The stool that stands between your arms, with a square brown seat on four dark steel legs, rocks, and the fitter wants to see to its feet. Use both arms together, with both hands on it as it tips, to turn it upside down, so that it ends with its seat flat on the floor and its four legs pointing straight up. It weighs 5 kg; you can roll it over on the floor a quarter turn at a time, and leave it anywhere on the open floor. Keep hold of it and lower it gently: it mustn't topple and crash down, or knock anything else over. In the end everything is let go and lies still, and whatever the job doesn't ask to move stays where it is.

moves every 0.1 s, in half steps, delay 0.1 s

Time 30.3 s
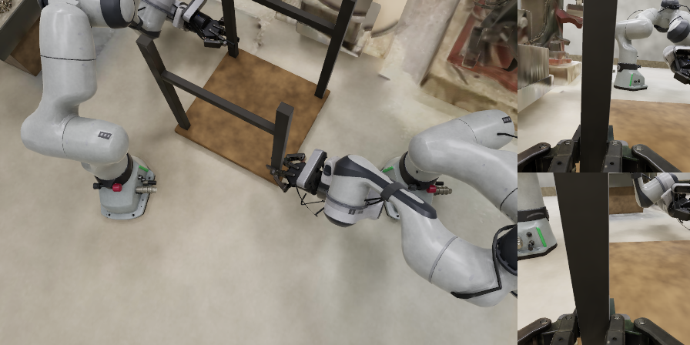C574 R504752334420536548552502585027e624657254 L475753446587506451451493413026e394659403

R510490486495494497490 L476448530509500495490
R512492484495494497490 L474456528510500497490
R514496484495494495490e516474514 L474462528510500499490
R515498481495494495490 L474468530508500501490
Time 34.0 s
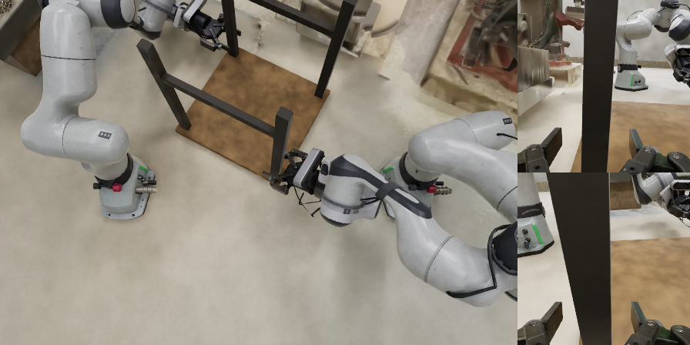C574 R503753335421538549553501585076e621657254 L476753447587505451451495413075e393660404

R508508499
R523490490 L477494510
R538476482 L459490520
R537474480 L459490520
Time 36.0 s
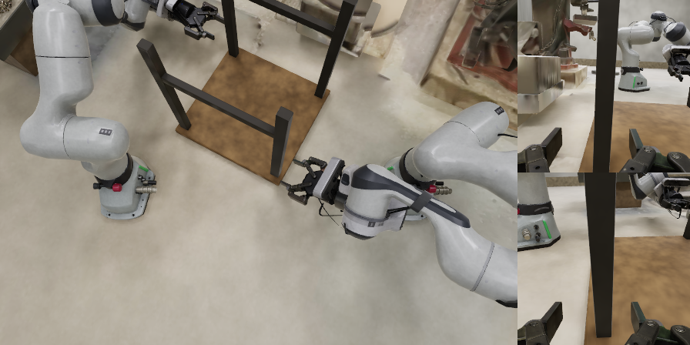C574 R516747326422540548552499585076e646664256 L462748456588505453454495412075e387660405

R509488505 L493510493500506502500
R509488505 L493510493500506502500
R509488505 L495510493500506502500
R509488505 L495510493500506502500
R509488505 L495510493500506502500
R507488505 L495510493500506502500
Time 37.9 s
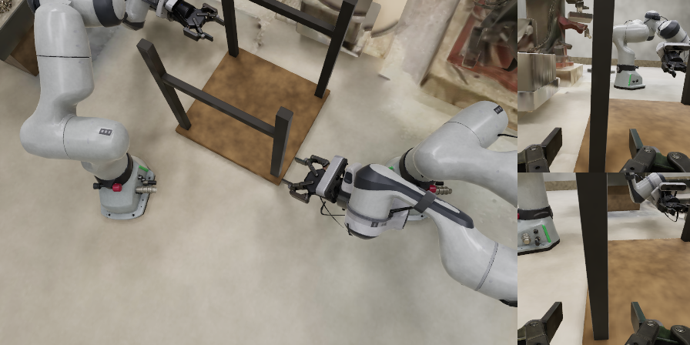C574 R517745327422539549553500585076e648666256 L461749455587506451451495413075e387662405

hold
hold
hold
hold
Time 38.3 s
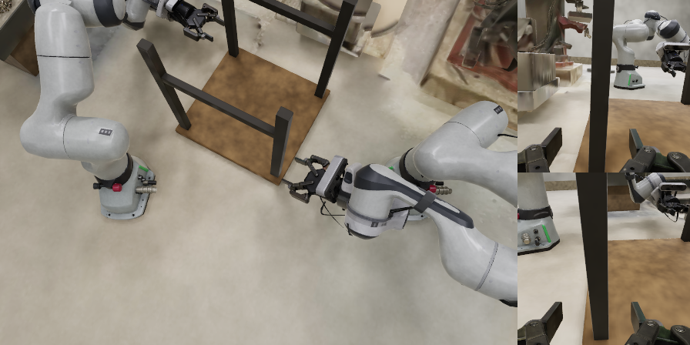C574 R517745327422539549553500585076e648666256 L461750455587506451451495413075e387662405

hold
hold
hold
hold
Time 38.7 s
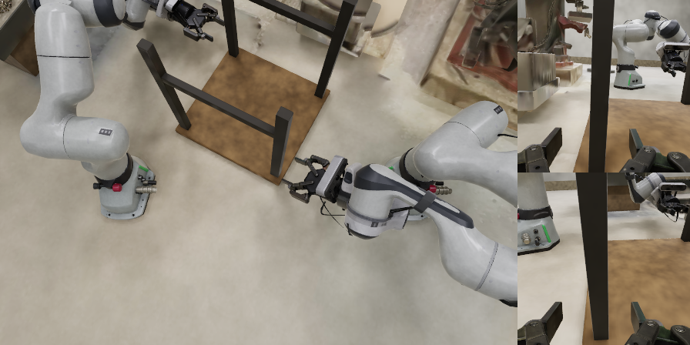C574 R517745327422539549553500585076e648666256 L461750455587506451451495413075e387662405

hold
hold
hold
hold
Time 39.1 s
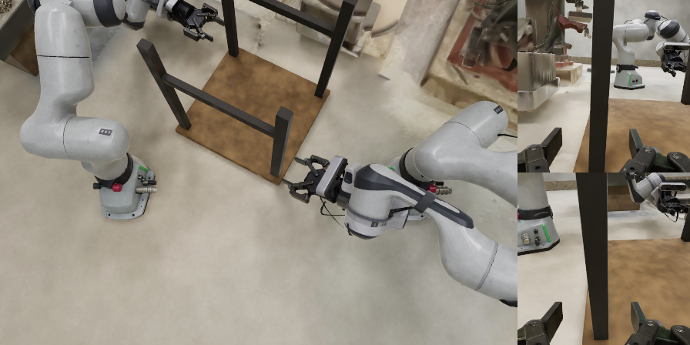C574 R517745327422539549553500585076e648666256 L461750455587506451451495413075e387662405

done
